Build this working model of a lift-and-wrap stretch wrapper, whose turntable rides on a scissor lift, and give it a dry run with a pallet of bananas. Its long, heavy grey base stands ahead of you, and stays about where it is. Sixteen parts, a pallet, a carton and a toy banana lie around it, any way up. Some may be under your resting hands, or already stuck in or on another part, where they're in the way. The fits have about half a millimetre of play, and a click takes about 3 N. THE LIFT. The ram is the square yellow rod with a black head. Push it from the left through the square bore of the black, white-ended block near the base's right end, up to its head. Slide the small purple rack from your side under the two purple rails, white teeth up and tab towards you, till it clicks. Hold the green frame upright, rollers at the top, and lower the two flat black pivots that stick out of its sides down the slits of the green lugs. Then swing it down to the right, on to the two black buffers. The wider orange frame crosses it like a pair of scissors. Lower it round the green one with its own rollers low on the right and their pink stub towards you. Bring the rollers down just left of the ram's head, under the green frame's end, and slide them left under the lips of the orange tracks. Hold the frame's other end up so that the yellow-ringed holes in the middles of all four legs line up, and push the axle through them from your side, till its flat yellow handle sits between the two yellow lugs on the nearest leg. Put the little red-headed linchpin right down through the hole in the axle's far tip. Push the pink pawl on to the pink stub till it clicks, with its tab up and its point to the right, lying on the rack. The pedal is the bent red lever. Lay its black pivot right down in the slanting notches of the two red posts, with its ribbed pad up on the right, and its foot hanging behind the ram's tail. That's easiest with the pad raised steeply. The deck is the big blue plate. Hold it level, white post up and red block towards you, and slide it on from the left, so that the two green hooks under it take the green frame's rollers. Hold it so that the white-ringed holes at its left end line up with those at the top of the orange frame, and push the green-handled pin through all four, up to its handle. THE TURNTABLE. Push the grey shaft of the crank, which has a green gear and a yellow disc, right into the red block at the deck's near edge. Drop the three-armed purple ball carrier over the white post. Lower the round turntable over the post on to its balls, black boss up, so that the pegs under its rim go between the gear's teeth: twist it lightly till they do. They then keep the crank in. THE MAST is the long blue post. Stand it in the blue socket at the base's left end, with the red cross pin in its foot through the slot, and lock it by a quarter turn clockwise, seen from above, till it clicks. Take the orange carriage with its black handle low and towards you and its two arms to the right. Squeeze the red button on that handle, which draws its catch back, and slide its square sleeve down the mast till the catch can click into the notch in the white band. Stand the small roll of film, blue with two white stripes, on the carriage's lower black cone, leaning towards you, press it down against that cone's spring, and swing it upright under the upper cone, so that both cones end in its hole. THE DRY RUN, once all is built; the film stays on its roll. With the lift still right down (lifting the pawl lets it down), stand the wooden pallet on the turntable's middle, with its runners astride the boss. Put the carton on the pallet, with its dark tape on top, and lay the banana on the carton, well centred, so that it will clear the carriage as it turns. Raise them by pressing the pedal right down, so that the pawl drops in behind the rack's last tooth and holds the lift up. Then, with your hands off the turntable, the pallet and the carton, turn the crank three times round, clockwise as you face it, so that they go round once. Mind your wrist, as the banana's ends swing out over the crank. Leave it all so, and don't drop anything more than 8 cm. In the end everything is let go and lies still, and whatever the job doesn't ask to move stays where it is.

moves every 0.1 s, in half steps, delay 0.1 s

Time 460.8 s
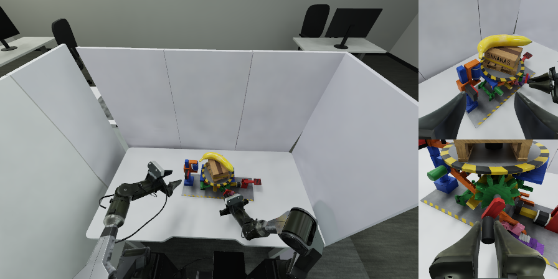C546 R524709347462545581591501542016 L466660350563548561570500428061

R500500500
R499494503
R499494503
R498494501
R498498505506500504500
R499502507510498507500
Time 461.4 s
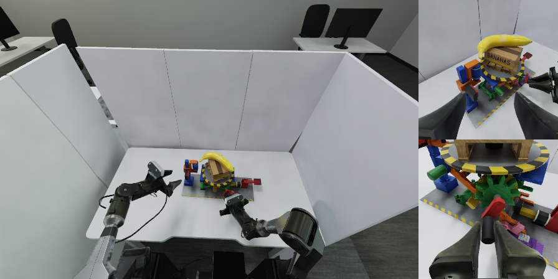C546 R524709347463545581591500542016 L466660350563548561570500428061

R500502509510498507500
R500502509511498506500
R499504512511498506500
R496502511511498506500
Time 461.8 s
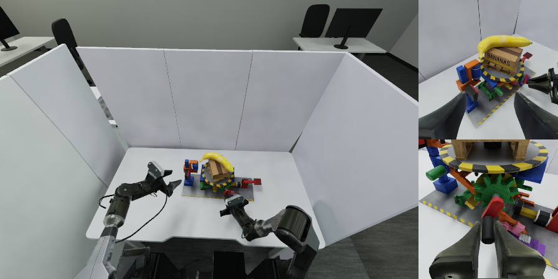C546 R525711348462541583591501541016 L466660350563548561570500428061

R491498510509496505500
R488494512506494504500
R489494509503494503500
R487492506503494503500
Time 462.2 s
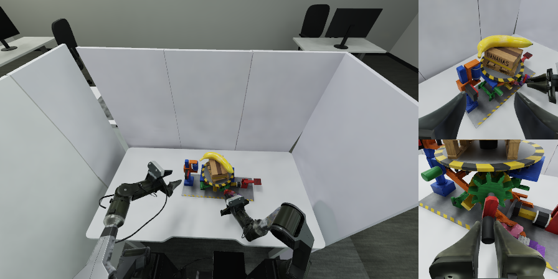C546 R526712349461539584591502541016 L466660350563548561570500428061

R486492504505494502500
R486492504505496502500
R489492505505496502500
R488492503503496501500
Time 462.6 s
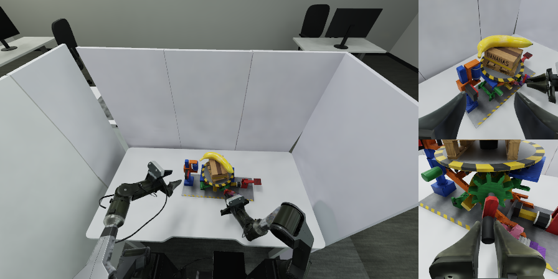C546 R525712350461538584591502542016 L466660350563548561570500428061

R488492503
R491494504
R495494502
R496496502
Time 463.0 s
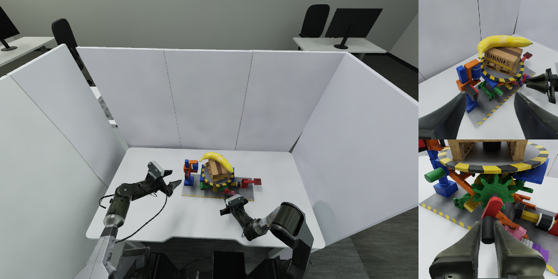C546 R524712350459538583590502543016 L466660350563548561570500428061

R499496503
R499496503
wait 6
R496496500503496501500
R494494501503494501500
R491492500
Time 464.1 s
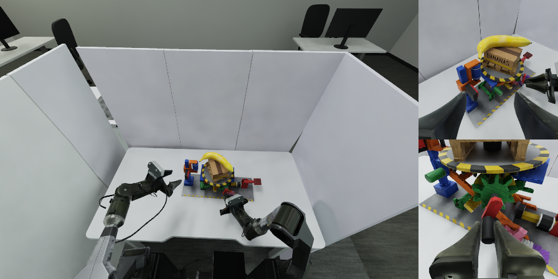C546 R524712350459538583590502543016 L466660350563548561570500428061

R488490497
R486486493503498503500
R484482494
R482478495
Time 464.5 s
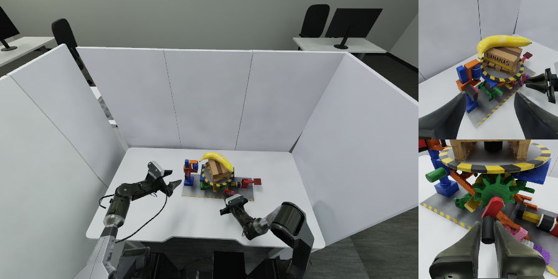C546 R524711350458538582590502544016 L466660350563548561570500428061

R487478495
R489478496
R489476496505502502500
R492474497
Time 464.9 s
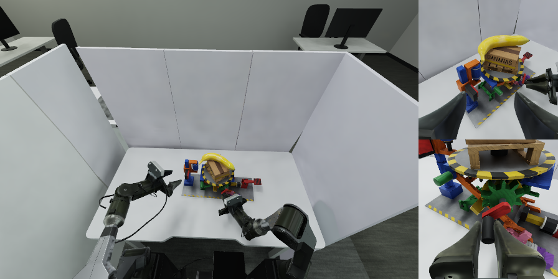C546 R522709349458538582589502545016 L466660350563548561570500428061

R495474498
R497476499
R500476500
R503478501
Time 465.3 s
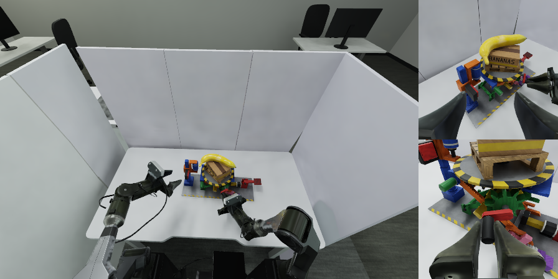C546 R521706349458537583589502545016 L466660350563548561570500428061

R504478500504502498500
R507480501
R508480503
R510482502500504500500
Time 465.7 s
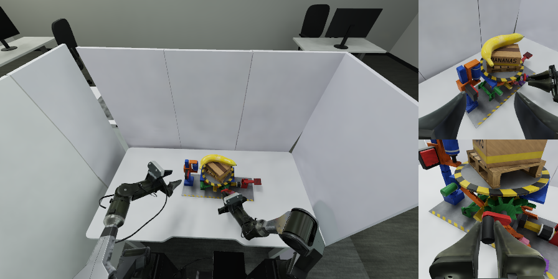C546 R521703349458536583590501545016 L466660350563548561570500428061

R509484500
R512486501
R512488501
R514488502
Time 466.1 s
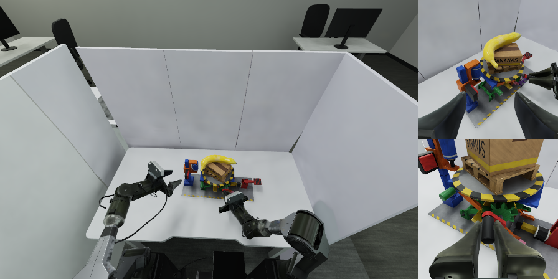C546 R523701349459537584590502543016 L466660350563548561570500428061

R514490502
R516492502
R516494502
R518494501
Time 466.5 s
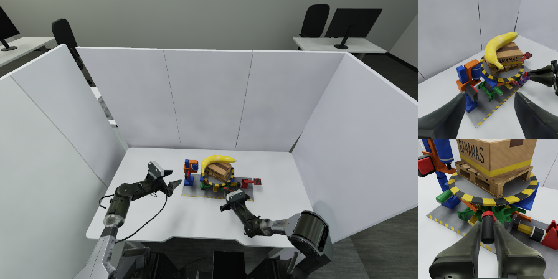C546 R525700350460537584590502543016 L466660350563548561570500428061

R518496501501500497500
R518498501
R519500503
R519502503
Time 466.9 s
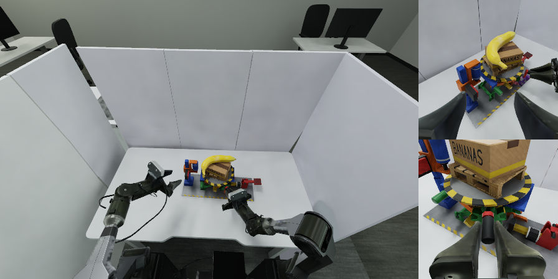C546 R527699351460537584590501543016 L466660350563548561570500428061

R518502501
R518504501498500501500
R518506501
R518508501
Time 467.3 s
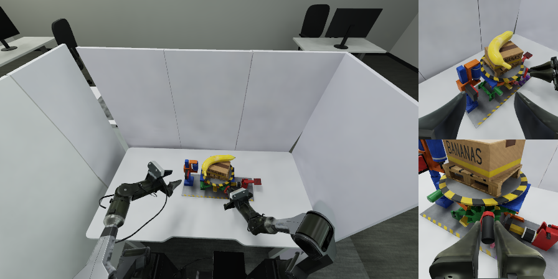C546 R529700352460538583590500543016 L466660350563548561570500428061

R518510501
R518512501
R516514502
R516516502
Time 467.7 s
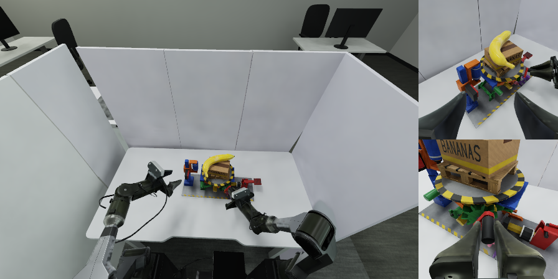C546 R531701353459538583590501544016 L466660350563548561570500428061

R514518502500500500500
R513520501
R513522501
R511524500
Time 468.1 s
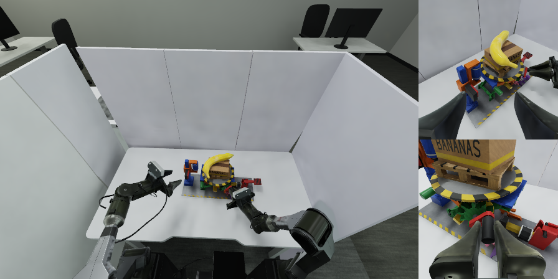C546 R532702354458538583590501544016 L466660350563548561570500428061

R510526498
R507526497
R505526496
R502526495497498499500
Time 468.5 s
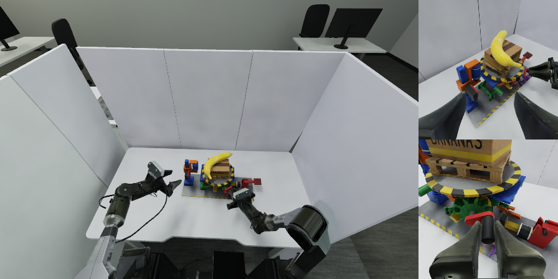C546 R532704354459537583590501544016 L466660350563548561570500428061

R499526494
R497526493
R494526492
R491524491
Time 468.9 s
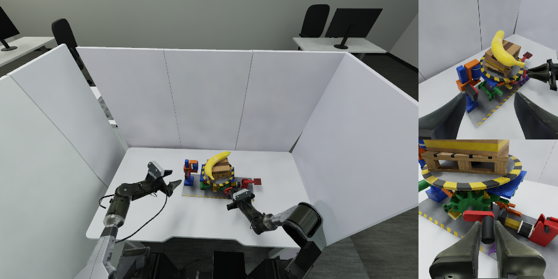C546 R532707354459538583590501544016 L466660350563548561570500428061

R490522491
R487520490498498501500
R485518491
R485514491
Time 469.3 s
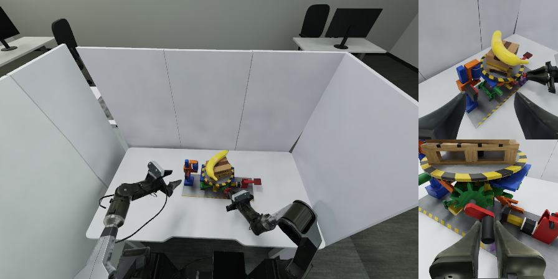C546 R531710354458539582589501545016 L466660350563548561570500428061

R483512492
R483508492502500504500
R483506492
R481504491
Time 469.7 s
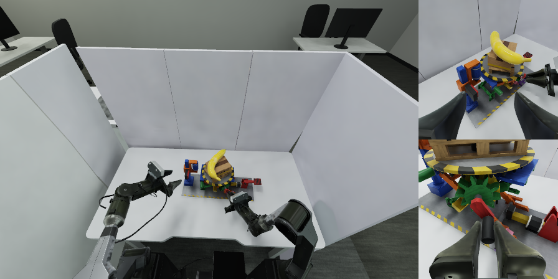C546 R529711353458539582589502545016 L466660350563548561570500428061

R482502493
R482500493
R482498493505500502500
R482496493
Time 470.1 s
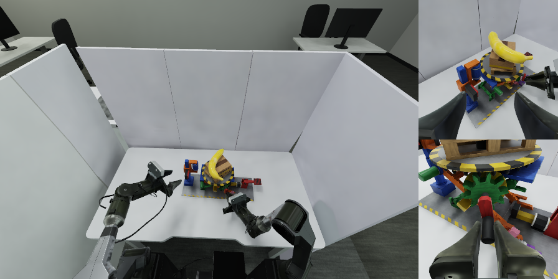C546 R527712351458539582589503545016 L466660350563548561570500428061

R482494493
R482492495
R484490494
R487488495
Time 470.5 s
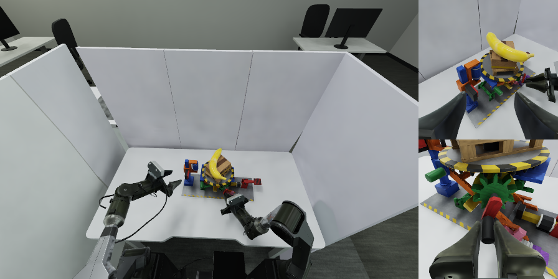C546 R525712350457538582589503545016 L466660350563548561570500428061

R487486495
R487484495
R486482493
R489484496
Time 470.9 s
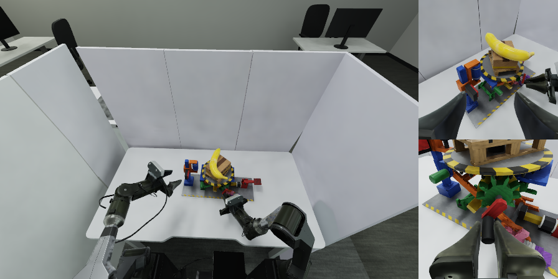C546 R523711350458538582589502545016 L466660350563548561570500428061

R492486497
R495490498
R496490500
R496492500
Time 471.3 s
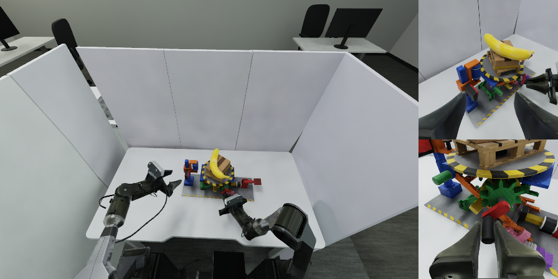C546 R522710349458538582589502545016 L466660350563548561570500428061

R496492500
R496492500
R497494499
R498494501
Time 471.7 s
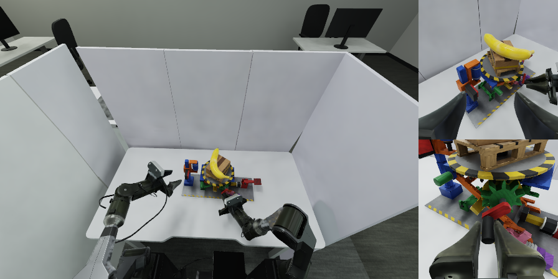C546 R522710349458538582589502545016 L466660350563548561570500428061

hold
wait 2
R498494501503502501500
R496492500
R496490500
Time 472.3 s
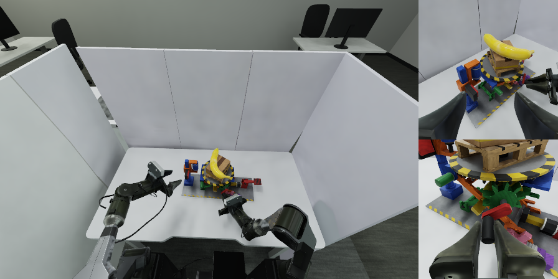C546 R522709349458537583589502545016 L466660350563548561570500428061

R497488499
R497486499
R497486499
R500488500
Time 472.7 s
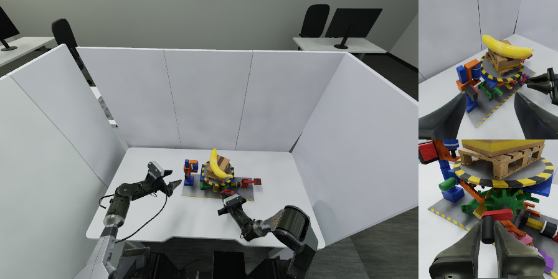C546 R521707349458536583589502545016 L466660350563548561570500428061

R500488500500502500500
R502488499
R502488499
R504488500497502499500
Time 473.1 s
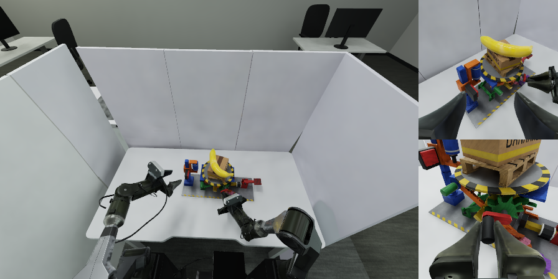C546 R521704349458535584590501544016 L466660350563548561570500428061

R504488500
R507490501
R507490501
R507492501
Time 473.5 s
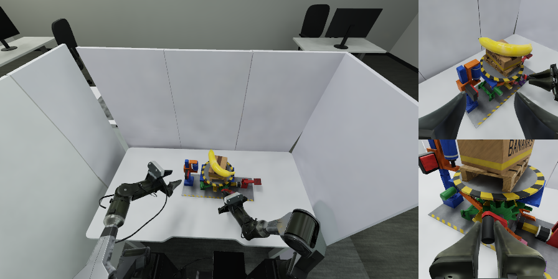C546 R522702349459535584590502543016 L466660350563548561570500428061

R510492502497500499500
R510492502
R512492503
R514494502499500498500
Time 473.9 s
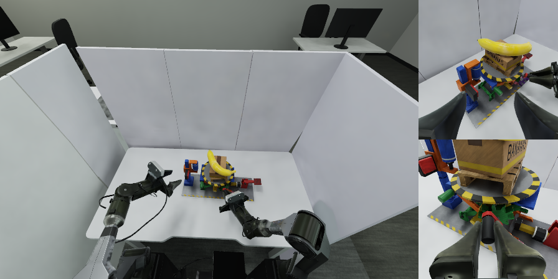C546 R523700350460536584591502542016 L466660350563548561570500428061

R514494502
R514496502
R514496502498498496500
R516498502
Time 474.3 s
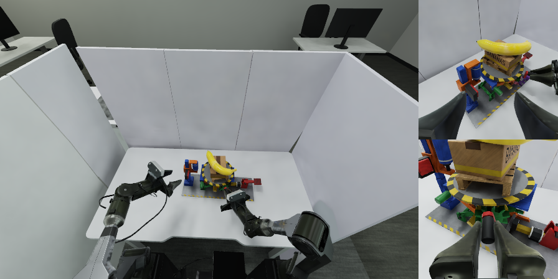C546 R525699350460536584591502542016 L466660350563548561570500428061

R517498503
R519500503
R520502504
R520504504
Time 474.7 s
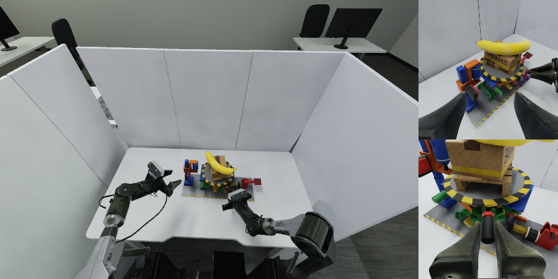C546 R527699351460537584590500543016 L466660350563548561570500428061

R520506504
R520508504
R521508504496502502500
R522510505
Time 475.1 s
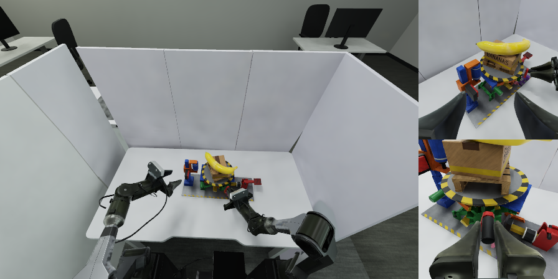C546 R528699352459537583590500544016 L466660350563548561570500428061

R522514505
R520516504
R520520504
R520522504
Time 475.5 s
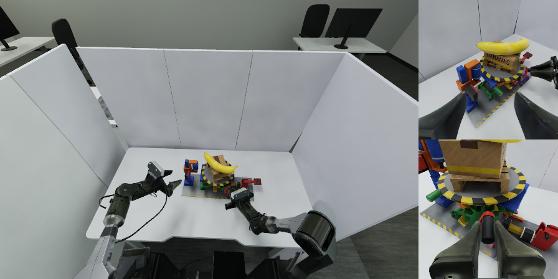C546 R530700353459537583590500544016 L466660350563548561570500428061

R520526504496502500500
R519528503
R516530502
R515532500
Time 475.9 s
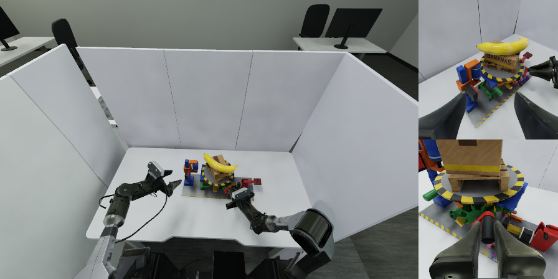C546 R531701353458536583589501545016 L466660350563548561570500428061

R515536500493502499500
R513538499493502499500
R510540498493500499500
R505540498493500499500
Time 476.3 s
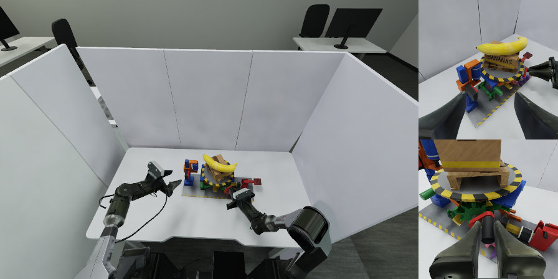C546 R532702354458535584590501544016 L466660350563548561570500428061

R502540495492500497500
R498540495492498497500
R495538494492498497500
R500500500500500500500
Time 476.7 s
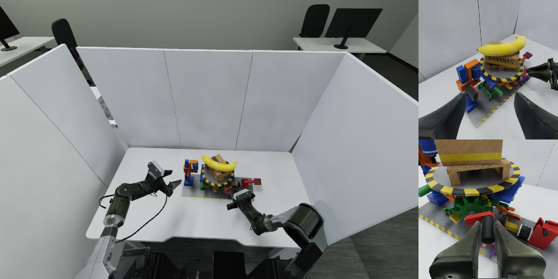C546 R532705354459535584590501544016 L466660350563548561570500428061

R500500500
hold
R500504500
R500504500
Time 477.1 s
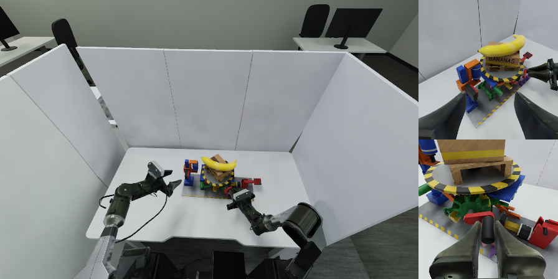C546 R532705354459535584590501544016 L466660350563548561570500428061

R503506497493500499500
R507508492488500497500
R506508493488500497500
R506514493489500496500
R506520493491500495500
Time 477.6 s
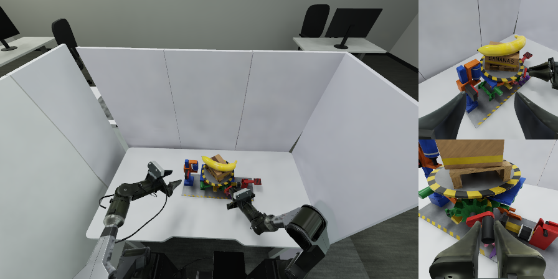C546 R532703354458536584590502544016 L466660350563548561570500428061

R507524492491500495500
R506526493491500495500
R506530495491500495500
R506534493491500495500
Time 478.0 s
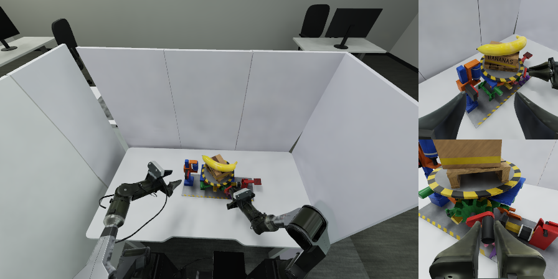C546 R532703354458536584590502544016 L466660350563548561570500428061

R504538494491500495500
R501540493492498497500
R500542491490498498500
R496540491490498498500
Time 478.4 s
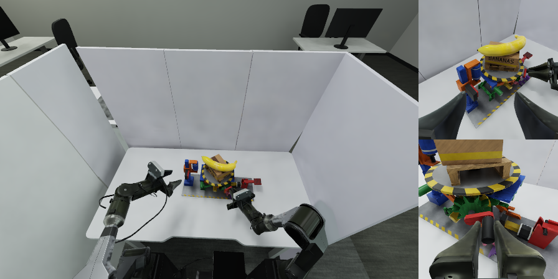C546 R532705354459536584590501544016 L466660350563548561570500428061

R493538490492498497500
R491538489492496497500
R488536488492496497500
R485532487493496499500
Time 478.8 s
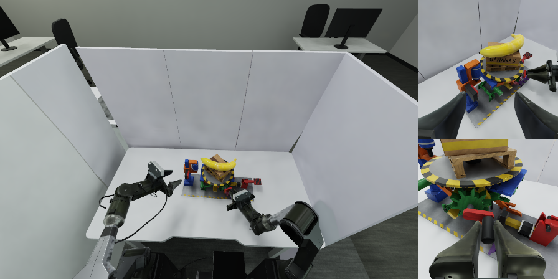C546 R532708354459537584590501544016 L466660350563548561570500428061

R484530488493496499500
R481528487495496498500
R481524487
R479520487
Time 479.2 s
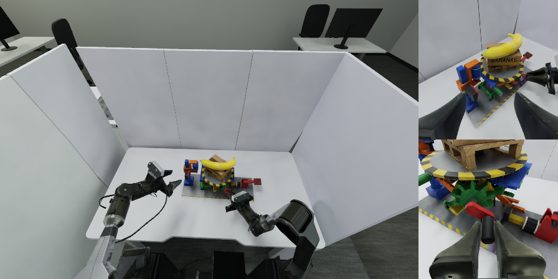C546 R531710353459538583590502544016 L466660350563548561570500428061

R480516489
R481514491
R481512491498498501500
R481508491
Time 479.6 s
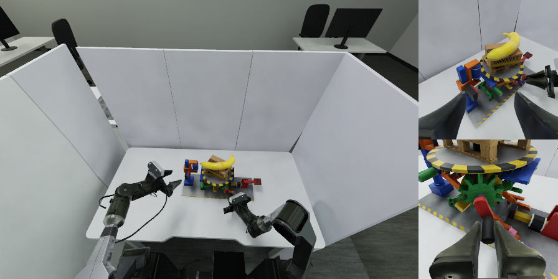C546 R528712352458539582590502544016 L466660350563548561570500428061

R482506493
R483504492
R484502494
R489504496
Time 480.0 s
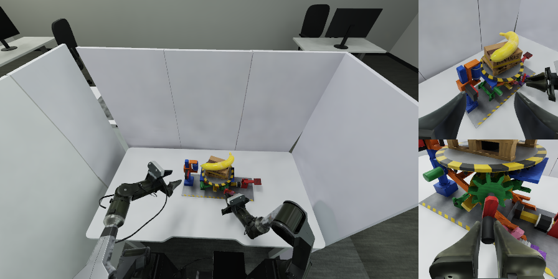C546 R525712350457538582589503545016 L466660350563548561570500428061

R496506500
R497506499
R498506501
R498506501
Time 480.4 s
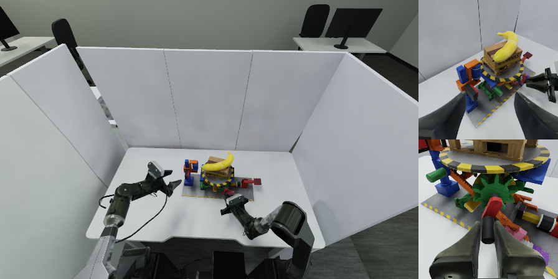C546 R524712350457538582589503545016 L466660350563548561570500428061

R498506501
R500506500
R500506500
R500504500
R500504500
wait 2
R502504499500502500500
R501504497499504498500
R501504497499504498520
R501504497499502498520
